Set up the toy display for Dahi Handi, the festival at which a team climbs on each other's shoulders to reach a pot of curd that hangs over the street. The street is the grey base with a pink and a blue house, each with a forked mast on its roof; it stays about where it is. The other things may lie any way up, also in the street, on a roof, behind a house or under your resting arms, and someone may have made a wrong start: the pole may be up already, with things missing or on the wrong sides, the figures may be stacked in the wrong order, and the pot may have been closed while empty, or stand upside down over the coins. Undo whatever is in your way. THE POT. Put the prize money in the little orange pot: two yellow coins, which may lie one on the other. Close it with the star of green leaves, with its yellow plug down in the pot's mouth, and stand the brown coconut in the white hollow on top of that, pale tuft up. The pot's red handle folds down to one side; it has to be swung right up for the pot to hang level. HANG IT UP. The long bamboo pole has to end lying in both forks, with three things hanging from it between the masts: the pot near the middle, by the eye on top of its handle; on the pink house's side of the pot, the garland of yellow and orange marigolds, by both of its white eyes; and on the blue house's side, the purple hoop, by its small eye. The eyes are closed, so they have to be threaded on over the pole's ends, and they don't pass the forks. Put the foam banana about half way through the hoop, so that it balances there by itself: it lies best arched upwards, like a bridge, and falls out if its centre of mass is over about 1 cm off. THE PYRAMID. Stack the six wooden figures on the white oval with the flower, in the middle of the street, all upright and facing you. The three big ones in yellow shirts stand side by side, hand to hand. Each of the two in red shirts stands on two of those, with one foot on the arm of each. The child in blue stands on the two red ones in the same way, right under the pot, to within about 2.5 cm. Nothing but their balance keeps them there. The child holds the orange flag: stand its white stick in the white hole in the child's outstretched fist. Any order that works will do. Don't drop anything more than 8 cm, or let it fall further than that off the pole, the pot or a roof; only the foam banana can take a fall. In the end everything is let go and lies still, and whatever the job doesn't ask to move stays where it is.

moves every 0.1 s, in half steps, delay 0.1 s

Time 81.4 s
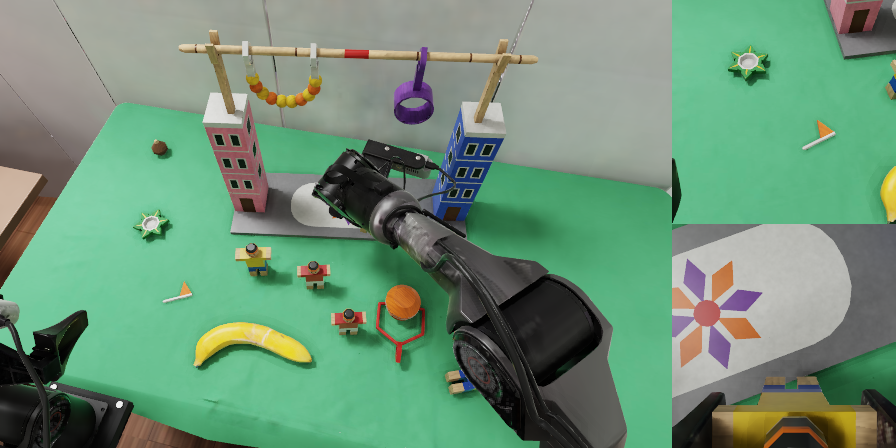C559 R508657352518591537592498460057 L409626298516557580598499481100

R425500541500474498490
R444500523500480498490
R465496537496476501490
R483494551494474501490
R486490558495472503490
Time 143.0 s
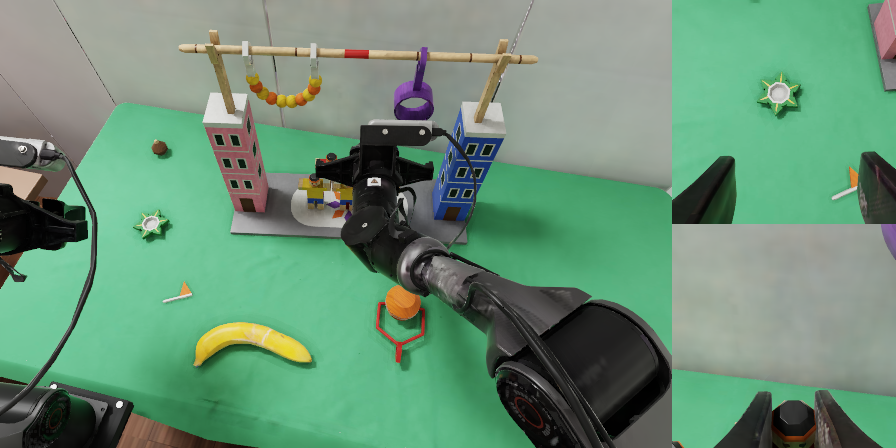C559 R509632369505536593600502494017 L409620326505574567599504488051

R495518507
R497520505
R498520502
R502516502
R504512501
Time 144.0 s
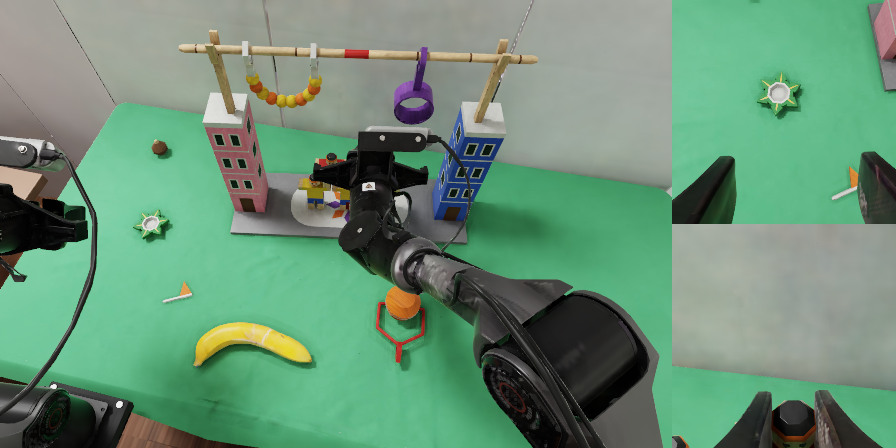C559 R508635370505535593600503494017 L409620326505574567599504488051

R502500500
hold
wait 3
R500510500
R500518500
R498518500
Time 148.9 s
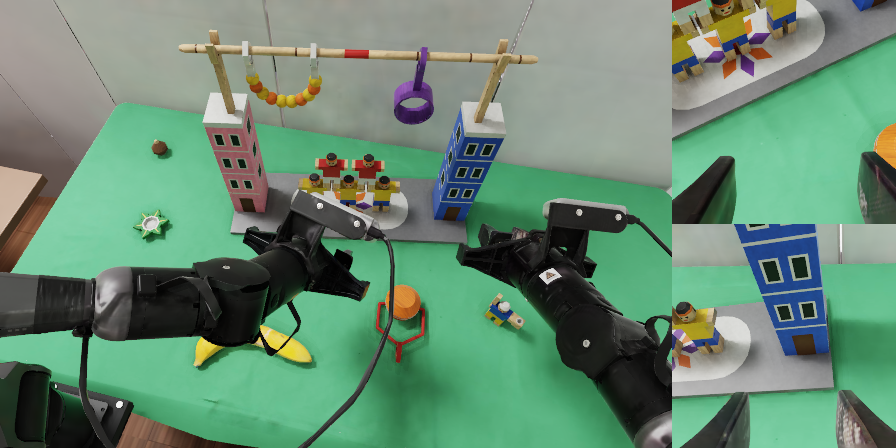C559 R552629325494561579598519492037 L495640323536569563587500450051

R533490445485506499500 L564520486507508496500
R533486439485508497500 L570520484507508496500
R540480432483512498500 L584526481509508496500
R529482448487510499500 L564520484508506498500
R529478446487510497500 L564520484507506496500
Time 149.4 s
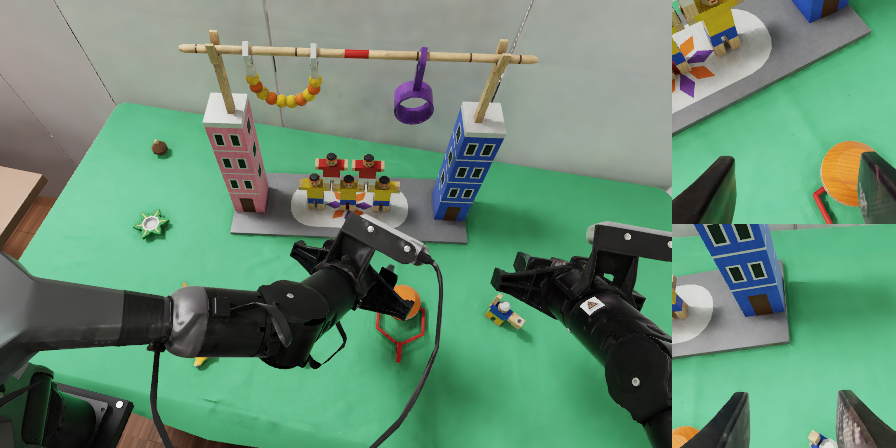C559 R560627313501568573597516484037 L510645321541565564584501446051

R532476440487512495500 L568522483509508496500
R538472430484514493500 L580526480509508496500
R527478447487512497500 L560522483507508496500
R524478443487512497500 L560522483509508496500
R524474435485514495500 L567524481509508496500
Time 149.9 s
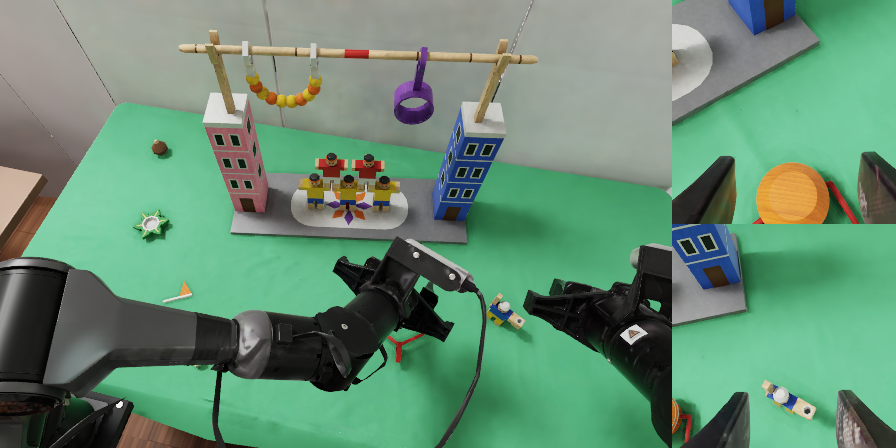C559 R566623302509574566596510475037 L523650318545561565581501442051

R530470424482518494500 L579528478511508493500
R524478441487514495500 L560522483509506496500
R513488464491508498500 L558522483511506495500
R503494485 L564524482511506493500
R499492494 L569526480513508493500
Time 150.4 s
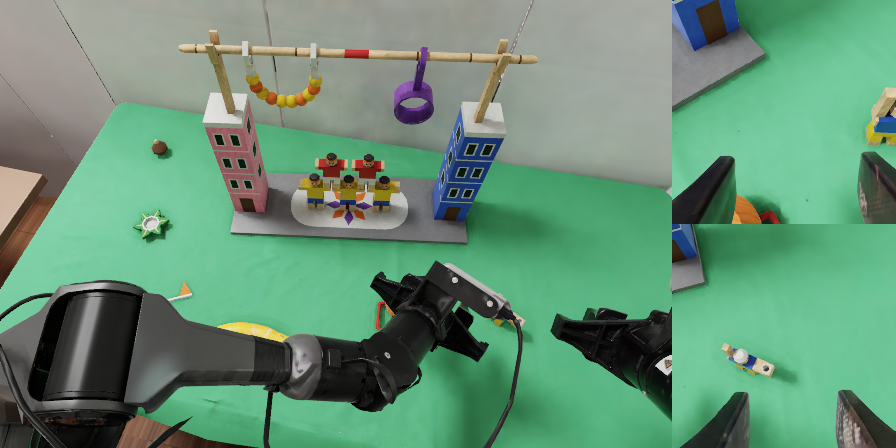C559 R571620292517579559594505466037 L537656314552556565578501437051

R497492497 L552522484511506495500
R497492497 L544518486511504495500
R497494497 L540514487509502496500
R498494498 L537512490509502496500
R498496498 L529510491509502496500
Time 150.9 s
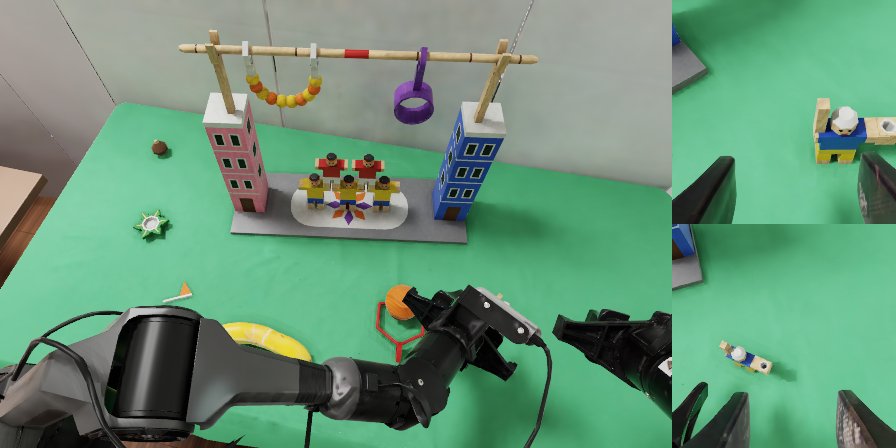C559 R571619292517579559594505466037 L548662310556552564575501434051

L523508493509502496500
L520506496507500496500
L516504496508500498500
L514502497506500499500
L514502497508500498500
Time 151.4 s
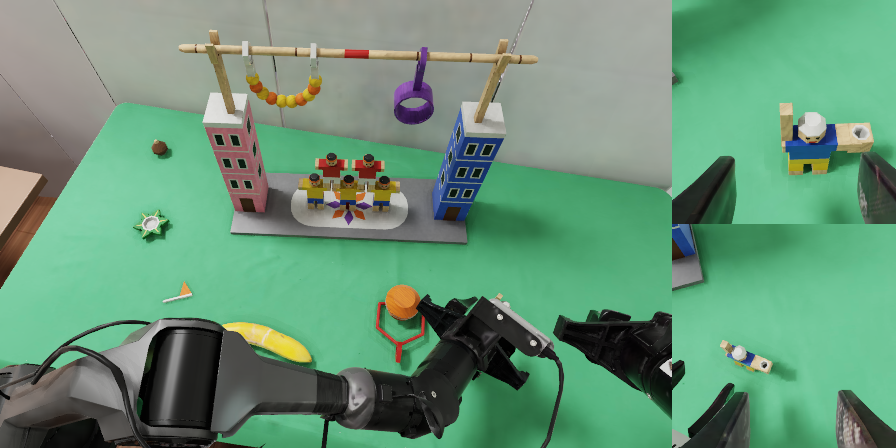C559 R571619292517579559594505466037 L553664309559549564574501432051

L513504495508500498500
L509502496506500499500
L504498499
hold
L500496502
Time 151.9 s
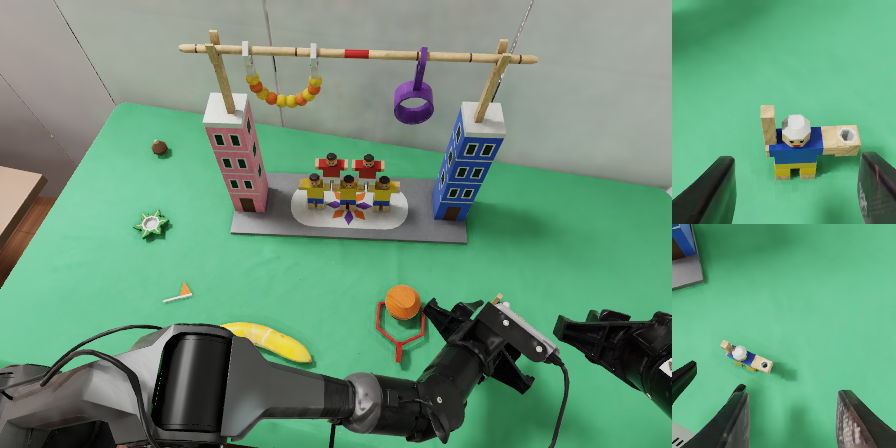C559 R571619292517579559594505466037 L555665309560548564573501432051

hold
hold
hold
hold
hold
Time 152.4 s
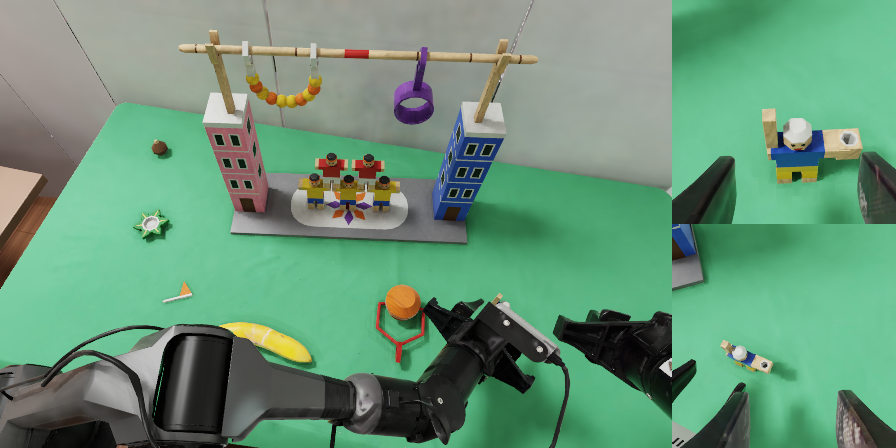C559 R571619292517579559594505466037 L555664309559547565573502432051

hold
hold
hold
L509508512
L517514523500498500500
L515512523
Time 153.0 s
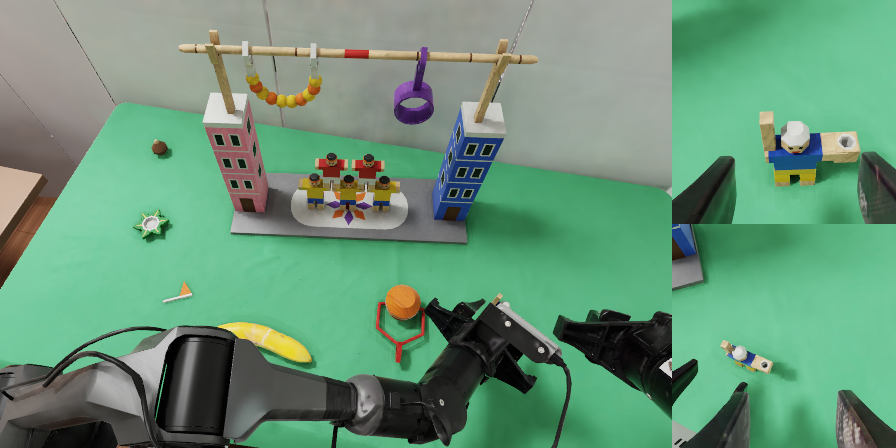C559 R571619292517579559594505466037 L557665309560546566573501432051

L514516526
L512518528500496502500
L510516524
L509516521
L507514521
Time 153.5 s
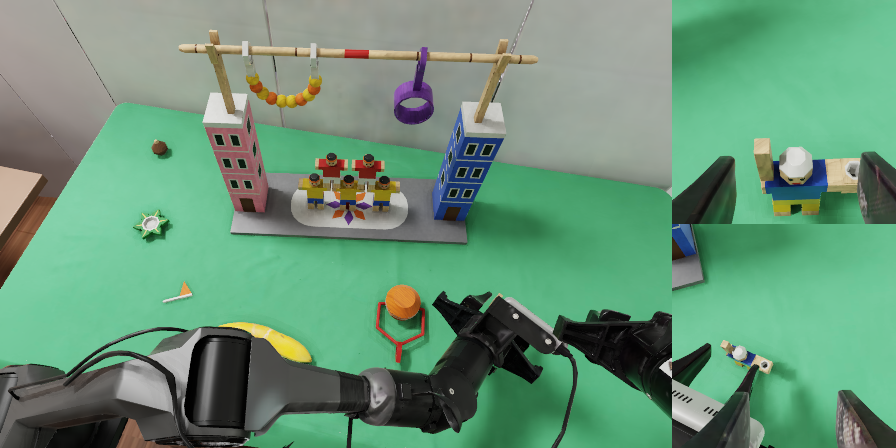C559 R571619292517579559594505466037 L560668314559545567574503433051

L508512519
L504510516
L503510514
L505512513
L507512513
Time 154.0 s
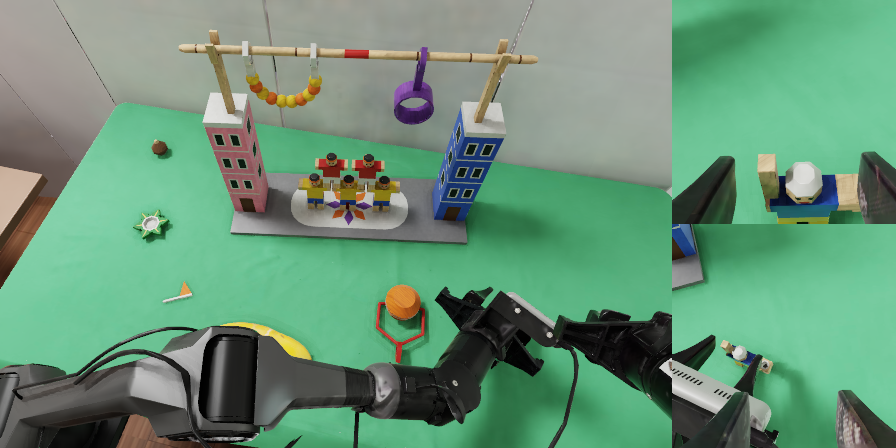C559 R571619292517579559594505466037 L561669316558545568575503434051

L504510509
L501508506
L499506504
L499504504
L501504504
L501504504
L500504502496502501460
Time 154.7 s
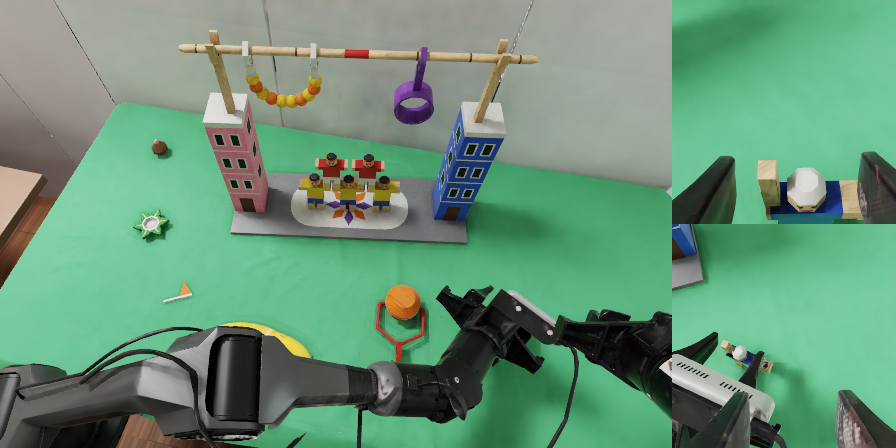C559 R571619292517579559594505466037 L561670317558545568575503434051

L502502500498502500460
L502502498498502500464
L500500500500500500476
L500500500500500500476
L500500500500500500476
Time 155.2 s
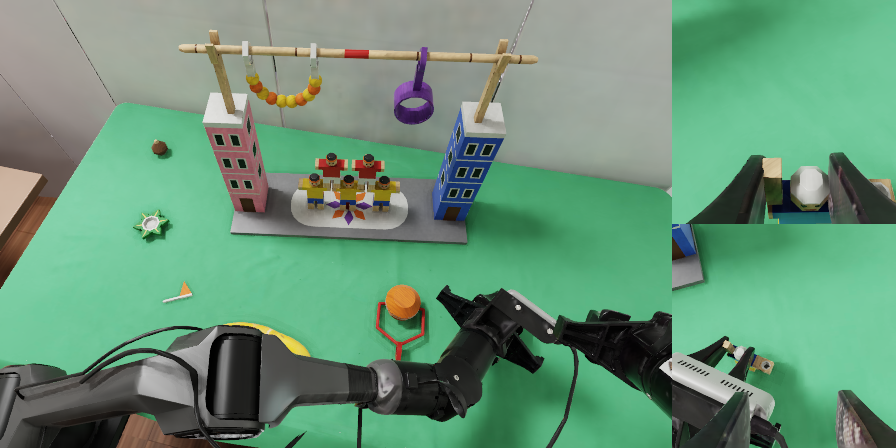C559 R571619292517579559594505466037 L562670317558546567575503433026

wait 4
L500476500
L500450500
L476434503496504501490
L455422508489506498490
L460442505489506496490
L452452507489502498490
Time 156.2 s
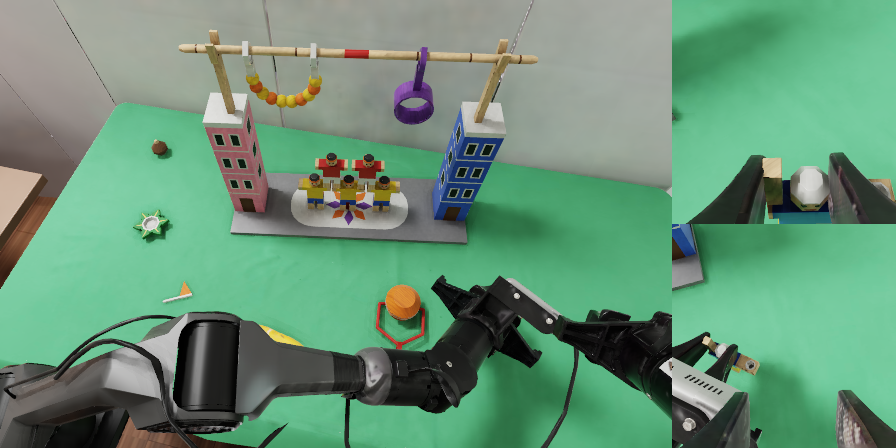C559 R571619292517579559594505466037 L556660317559549564573501431026

L441458503492500500490
L430458499492500502490
L427450496492500502490
L427446496
L425448496497500503490
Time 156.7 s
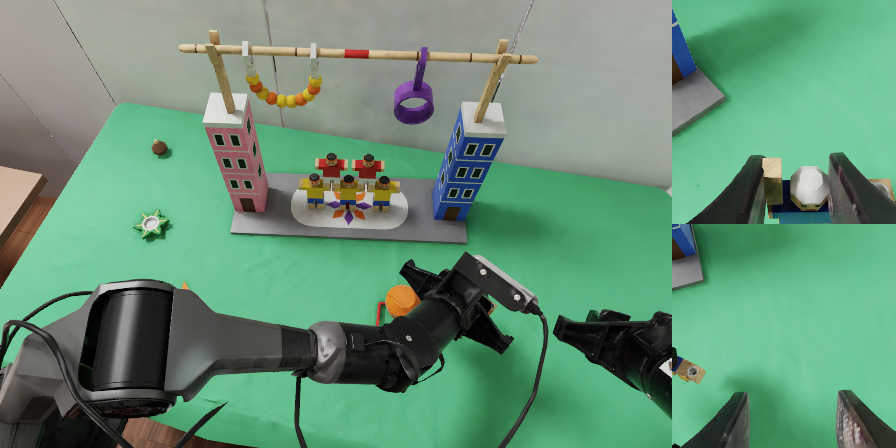C559 R571619292517579559594505466037 L543652317558554561573499431025

L450464497
L448466497
L438464496498500502490
L425458494
L448466495
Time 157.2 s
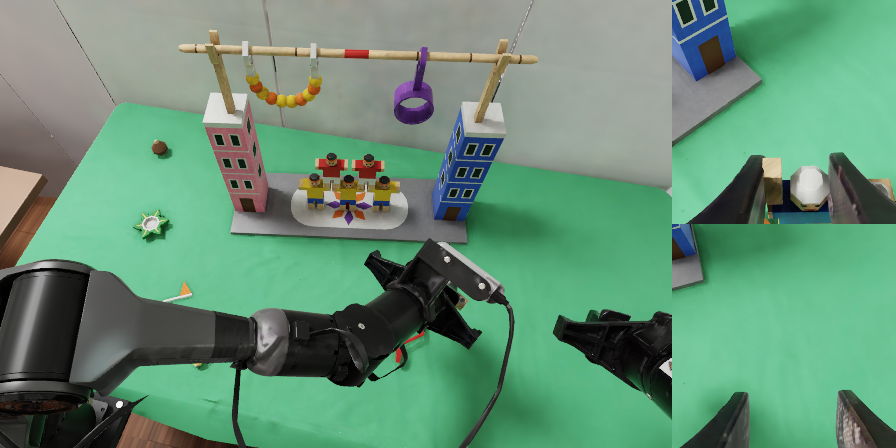C559 R571619292517579559594505466037 L530644316557556560573499431026

R484510510494502508500 L448466495500500502490
R466520520487504517500 L438466496
R457528526483506524500 L423462495
R471526517486506518500 L446470498
R465528518484506518500 L444472498
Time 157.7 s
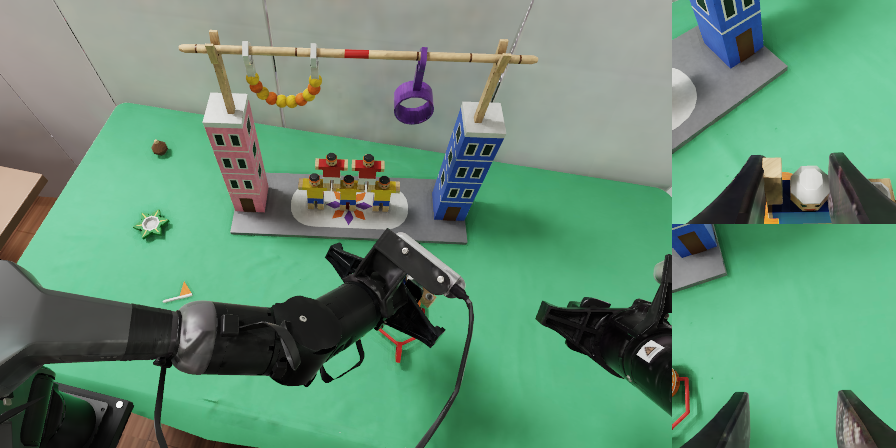C559 R564621295510583555592513464037 L518637315557557559572499431026

R454532523480508519500 L436470496
R443536527477510524500 L421466495
R461528517483508516500 L444474496
R457528518483508514500 L442474497502496502490
R443532521479508515500 L432474497
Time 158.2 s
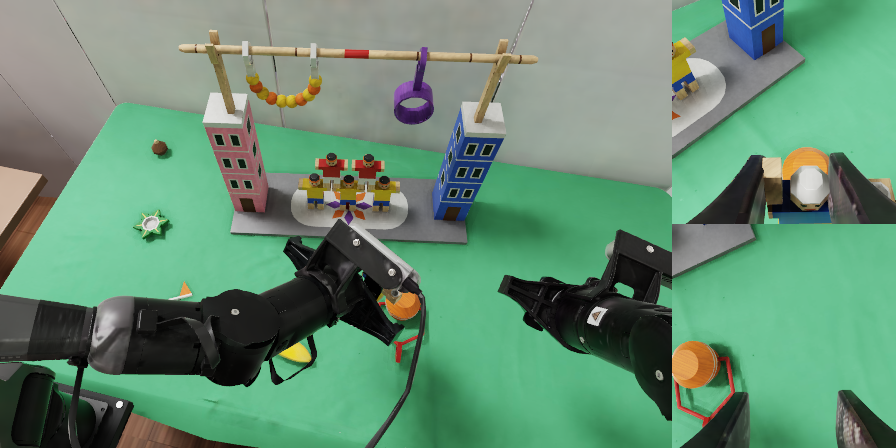C559 R555626300501589545589520459037 L507631313558556559572498430026

R428534526476512520500 L416470498502494502490
R451528517481510515500 L438478498
R448530516480510513500 L440480497
R436528516481510515500 L433480495504498501490
R422532519477512517500 L421476493506498501490
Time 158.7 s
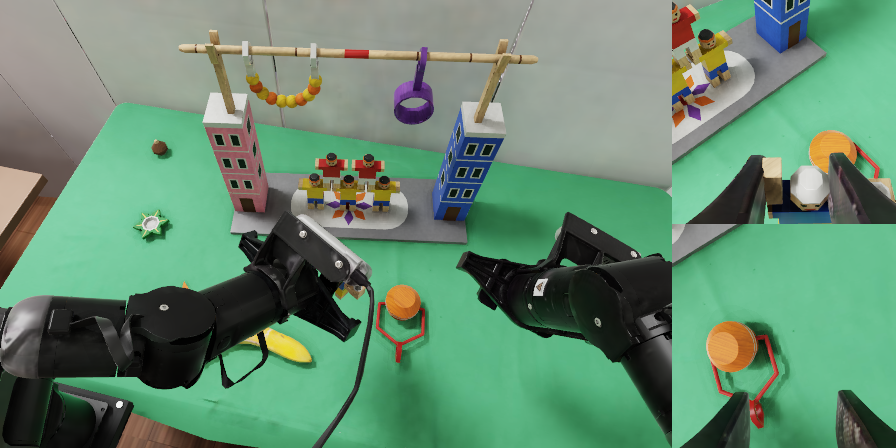C559 R542631305493594534584524451037 L493625313558555560573498432026

R440528514480510513500 L436482496507498503490
R440528514480510513500 L434482496504496501490
R433530513480510513500 L427482496504496501490
R422534516479512515500 L419480496506496501490
R439528510482512512500 L436484498
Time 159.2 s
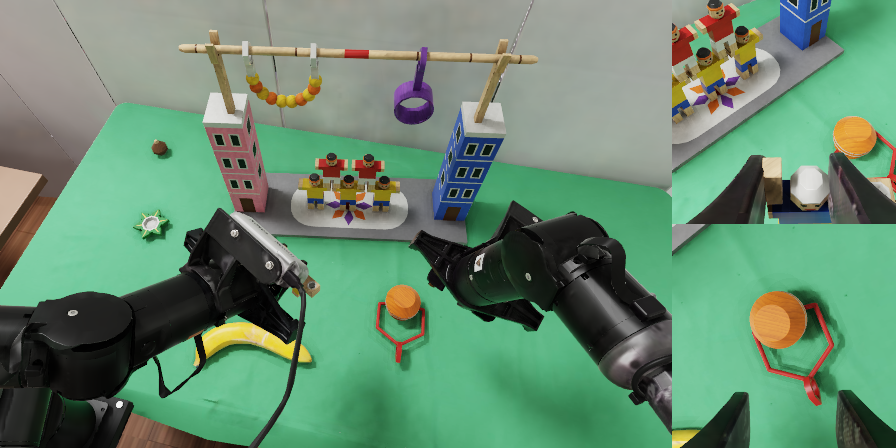C559 R528636309486596524577525442037 L479620312558552562574498433026

R437526512482512512500 L434486498504498501490
R432528515482512512500 L428486498504498499490
R420530516478512513500 L418484498506498499490
R437526510482510510500 L434490498506496501490
R437526510484510510495 L461496501
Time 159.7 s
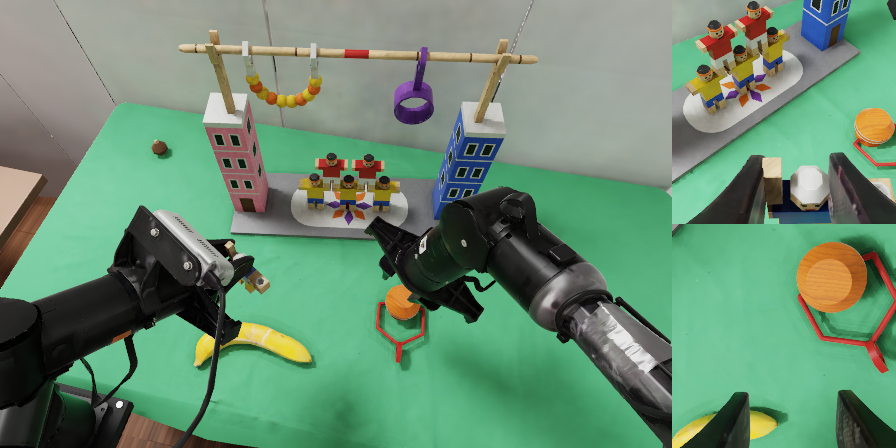C559 R514640313479597514570525433037 L465615311559549564574498433026

R430528509482512510495 L484502502
R421532512480512513500 L494504501
R438528506482510510500 L494504501
R438528508484510510500 L494504501
R430528509482512510500 L496502501
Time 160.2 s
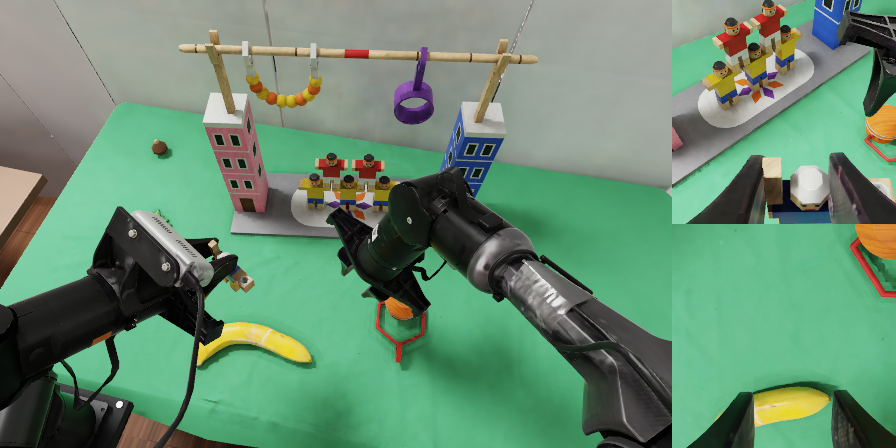C559 R501645316473596507564523426033 L464616311558549565575499434026

R419530512480514511500 L496502501
R438526506483510508500
R437528504484510510500
R431530505482512510500
R420532508480514513500
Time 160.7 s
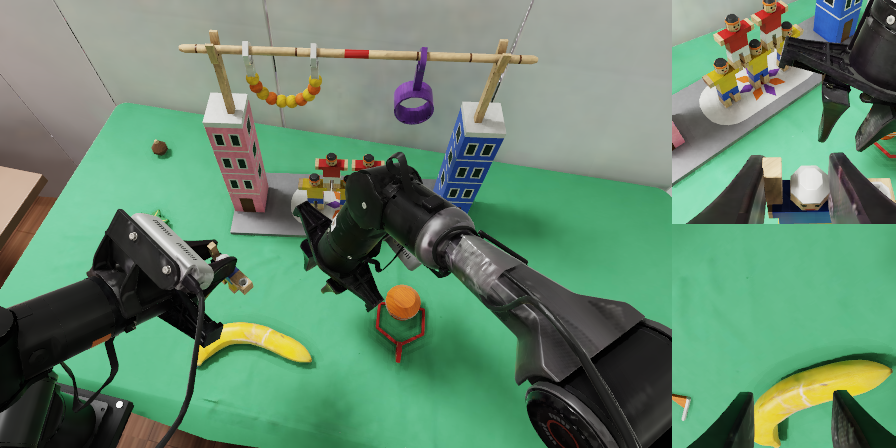C559 R486649319466594500556520420033 L463616311557549565575500434026

R437526504483510508500
R437526504483510508500
R431528505482512510500
R423534503480512511500
R440530499481510508500
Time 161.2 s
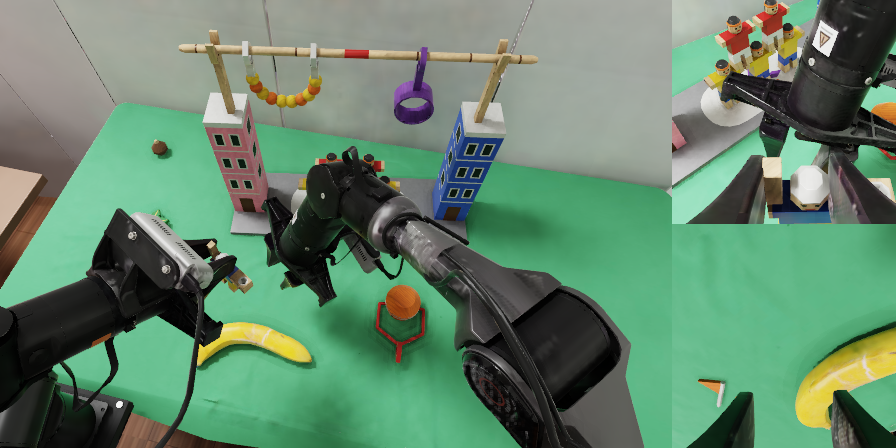C559 R471654323459591495547517413033 L463616311557549566575500434026

R438528498481510508500
R432530499482512510500
R422532501480512513500
R440528497484510510500
R438528498482510510500
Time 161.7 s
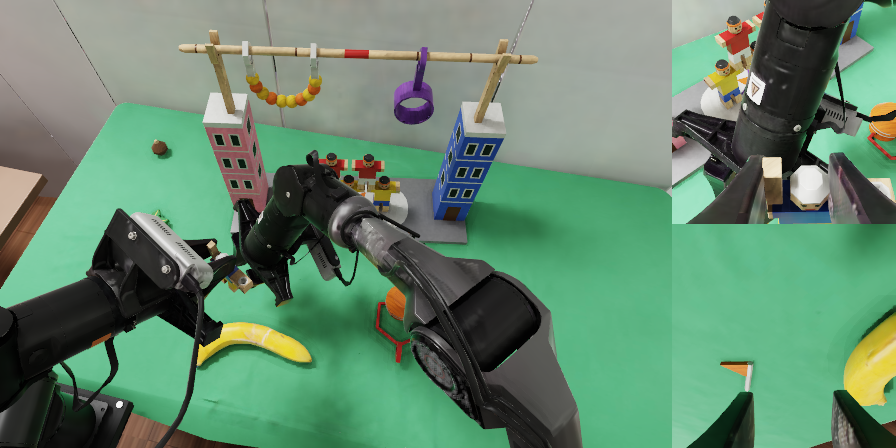C559 R457660324451587490539512409033 L463616311557549566575500434026

R433530501482512510500
R425532503480512513500
R439528495481510508500
R449526491483508508500
R455522492485508507500
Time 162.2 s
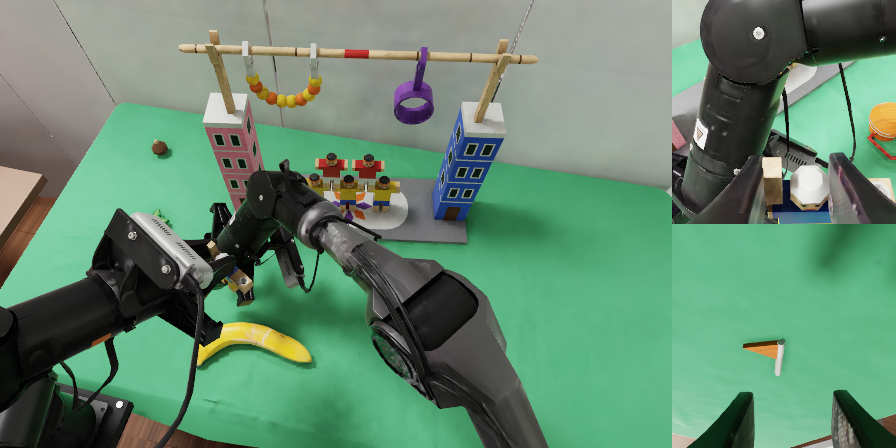C559 R444665326444582487531507405033 L463616311557549566575500434026

R459520493487506507500
R466520493487506507500
R472518494489506505500
R478516495491504504500
R480514494490504502500
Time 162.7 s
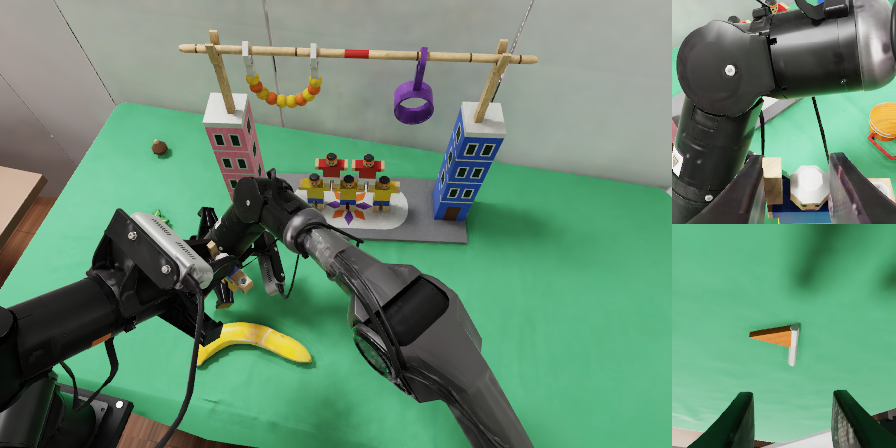C559 R437668326439578486526503404033 L463616311557549566575500434026

R482512494492502502500
R482512492492502502500
R483514489490502502500
R488512490492502502500
R495510489492500502500
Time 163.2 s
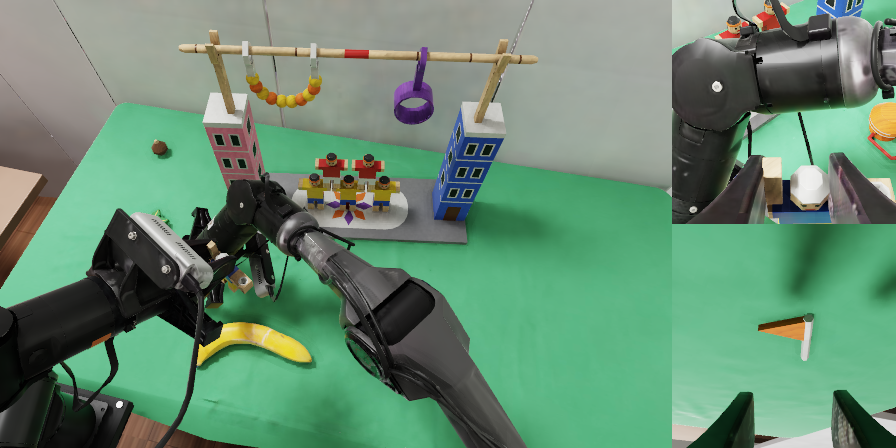C559 R433669327437577486524501403033 L463616311557549566575500434026

R500508490
R500508492
R500510492
R503510493
R503508493
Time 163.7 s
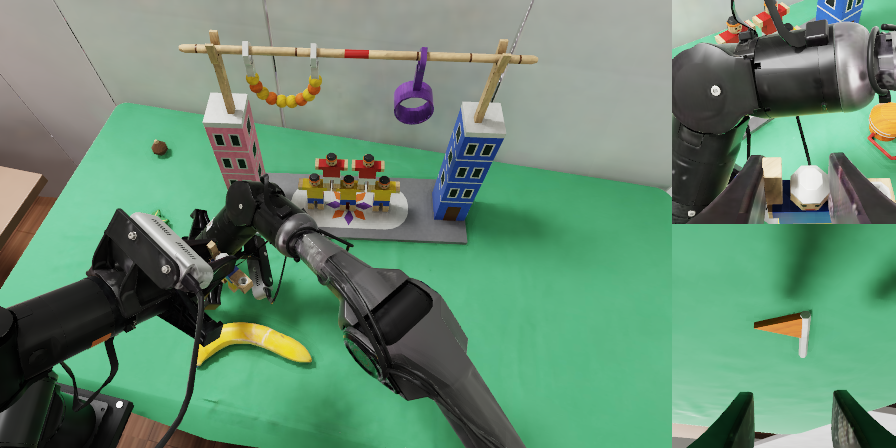C559 R432669326437576485523500403033 L463616311557549566575500434026

R503506495
R503504497
R502504500
R502504500
hold
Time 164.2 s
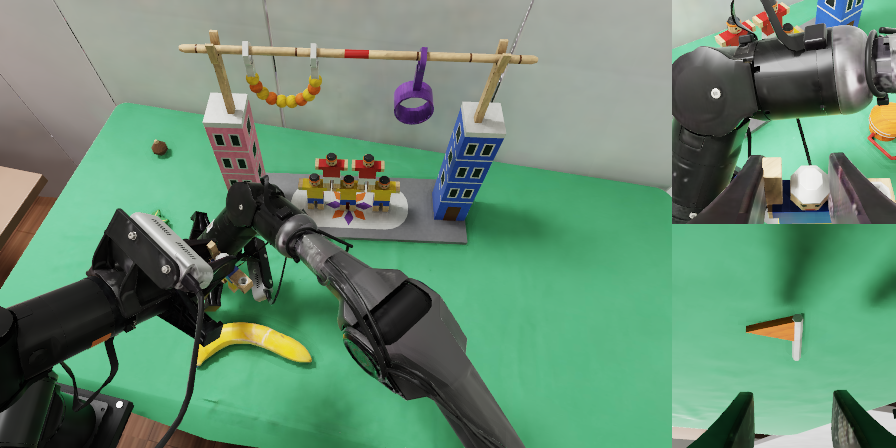C559 R433670325437576483524498403033 L463616311557549566575500434026

hold
hold
R487510497
R474520492
R465528489
R464528487
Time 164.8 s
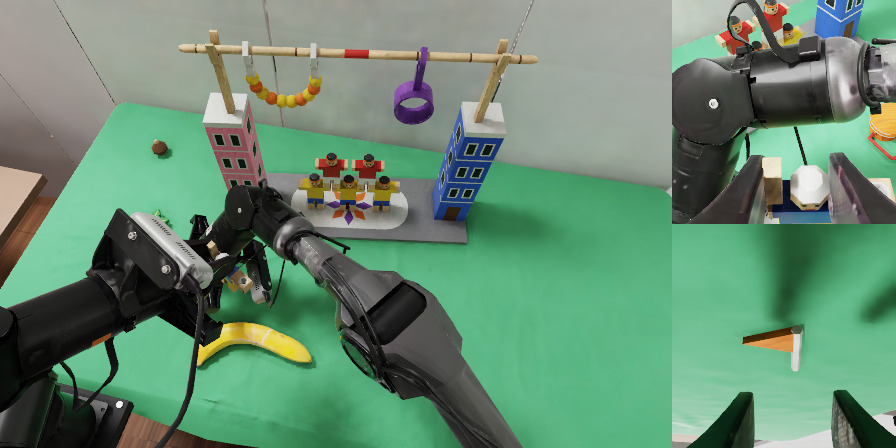C559 R430673324437576483525498403033 L463616311557549566575500434026

R470520492
R477514497
R480510500
R482510500
R484508500
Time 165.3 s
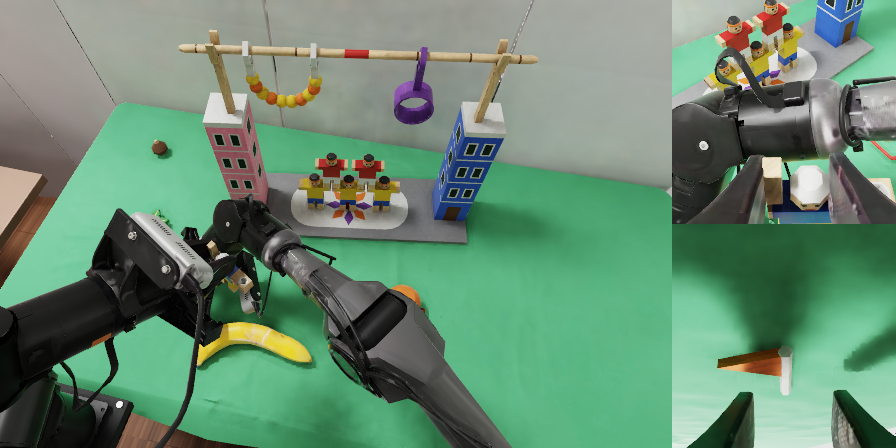C559 R426678322437576481525497403033 L463616311557549566575500434026

R484508500
R484508502
R484510502
R488506501
R492502500
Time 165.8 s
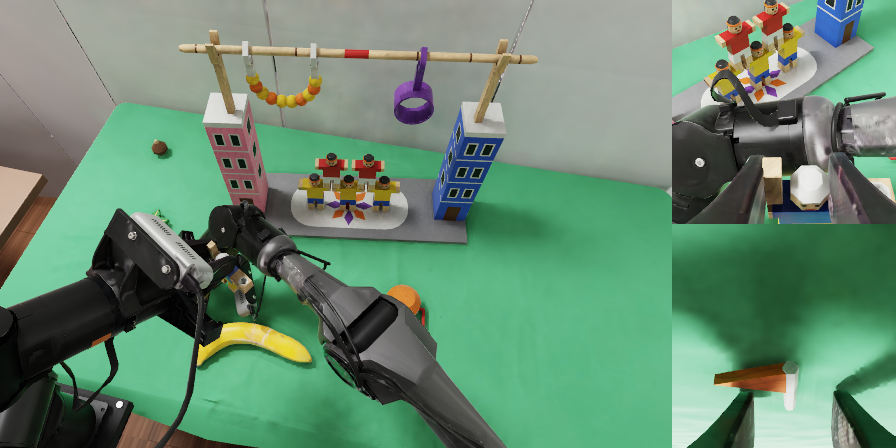C559 R424679322437576482525498403033 L463616311557549566575500434026

R494502501
R496502499
R496502499
R496502499
R496502499502502498468
R496502499502500498468
R498502502502500498483
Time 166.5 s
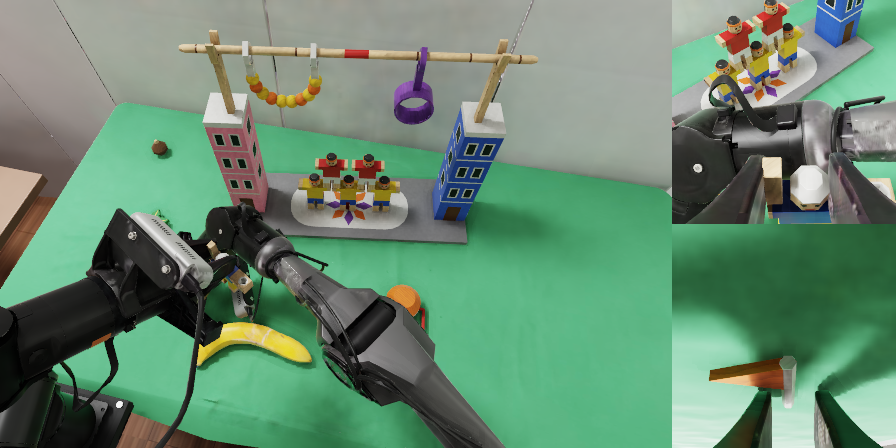C559 R423679321438576483525498403004 L463616311557549566575500434026

R503502503
R503502503
R502502502
hold
R504502501
